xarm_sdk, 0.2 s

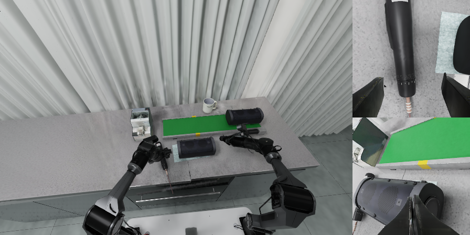R 393 -228 138, 57 70 -44, 36 -69 -63, 0. L 327 130 107, 32 -16 -93, 15 -97 21, 61. Camera -41 48 827, 67 -3 -74, -8 -100 -3
right.set_servo_cartesian([392.7, -227.9, 138.4, -124.7, -39.9, -15.4])
right.set_gripper_position(0)
left.set_servo_cartesian([326.8, 129.8, 107.2, 167.2, -16.8, 12.4])
left.set_gripper_position(519)

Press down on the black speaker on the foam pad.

right.set_servo_cartesian([390.3, -220.1, 147.0, -119.9, -38.7, -17.4])
left.set_servo_cartesian([320.0, 132.8, 103.2, 168.2, -13.9, 13.7])
left.set_gripper_position(521)
